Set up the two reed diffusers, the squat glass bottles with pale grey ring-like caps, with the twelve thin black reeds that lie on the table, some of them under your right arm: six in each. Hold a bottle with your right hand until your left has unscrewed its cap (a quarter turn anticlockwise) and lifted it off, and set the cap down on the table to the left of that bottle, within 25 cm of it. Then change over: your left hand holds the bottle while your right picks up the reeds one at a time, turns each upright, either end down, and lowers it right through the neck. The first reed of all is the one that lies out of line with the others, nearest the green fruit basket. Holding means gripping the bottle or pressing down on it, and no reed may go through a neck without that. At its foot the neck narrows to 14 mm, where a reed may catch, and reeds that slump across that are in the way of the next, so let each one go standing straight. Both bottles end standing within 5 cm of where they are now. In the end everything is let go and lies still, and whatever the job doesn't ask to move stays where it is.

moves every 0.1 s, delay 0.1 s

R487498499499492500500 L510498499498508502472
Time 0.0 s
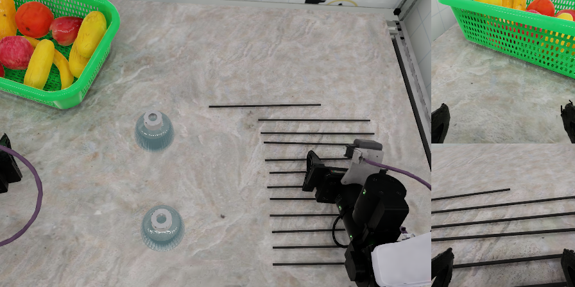C563 R572667330499539592600508498092 L411662323477529593597498525092

R473497497498484499500 L521497499495516503472
R463494496497477498500 L530494499493523505486
R454491497497471498500 L536494499492527506500
R451493497496469498500 L538499499490529506500
R450494497496468498500 L538503497488529506500
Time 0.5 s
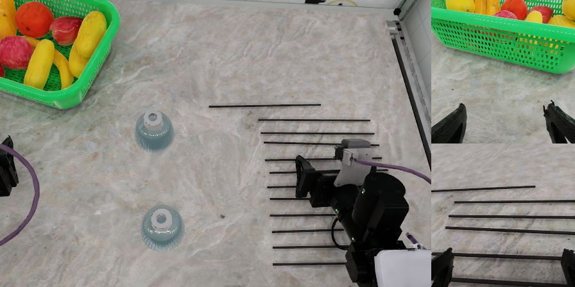C563 R562665328480542588598507518092 L419659322496533594600503504065

R449495494495468498500 L539502496488530506500
R450494493496467498500 L539499496489530506500
R451491491497467498500 L539497495490531506500
R452490489497467498500 L540496493490531506500
R452489486497467499500 L539495490491532506500
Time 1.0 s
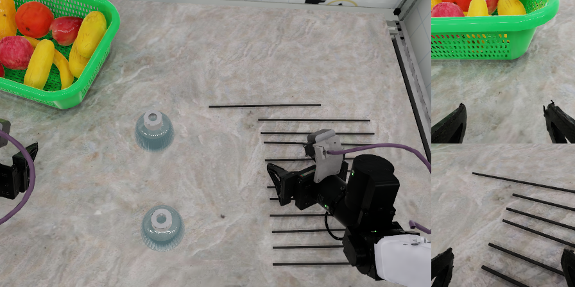C563 R546665326452549573586508551092 L429659322522547586596507472065

R453488484497467499500 L540493488492532505500
R455488481500468501500 L540493486492532505500
R457489479501468503500 L540494484491532505500
R459490476503468506500 L539496481491533504500
R459490476505468509500 L538497479491533503500
